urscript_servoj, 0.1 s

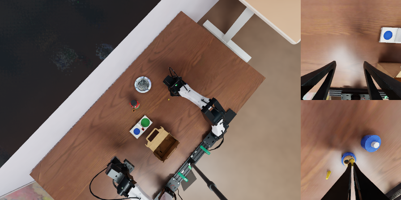R joints -2 120 86 -58 10 43, 377 -302 48, -5 -19 -98, -71 -68 17, 6. L joints 5 89 78 -64 1 6, 328 284 183, 25 1 -97, -1 -100 -1, 61. Camera 358 -5 1345, 10 -9 -99, -75 -66 -1
servoj([-0.0354, 2.0991, 1.5010, -1.0182, 0.1811, 0.7499]) # right
rq_move(239) # right
servoj([0.0935, 1.5555, 1.3634, -1.1225, 0.0210, 0.1122]) # left
rq_move(90) # left

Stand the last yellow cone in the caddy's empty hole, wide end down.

servoj([-0.0378, 2.1042, 1.4843, -0.9925, 0.1749, 0.7472]) # right
rq_move(247) # right
rq_move(92) # left
